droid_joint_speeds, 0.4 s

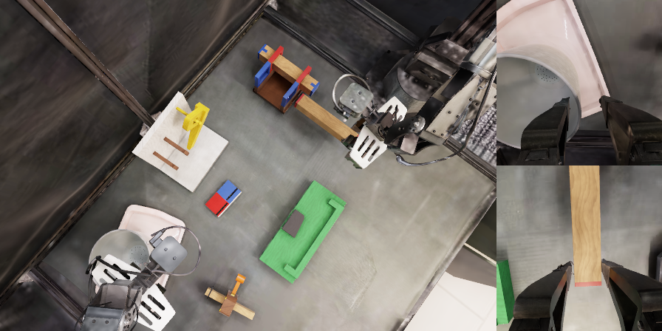R joints 9 -18 52 -23 60 111, 44 -258 80, 35 0 -94, 1 -100 0, 28. L joints 36 -11 36 5 61 33, 183 251 105, 7 0 -100, -100 1 -7, 32. Camera 97 35 766, 12 -14 -98, -77 -64 0

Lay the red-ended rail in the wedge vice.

[0.05, -0.21, 0.03, 0.32, -0.11, -0.11, 1.00, -0.18, -0.26, -0.09, 0.06, 0.13, -0.25, 0.11]
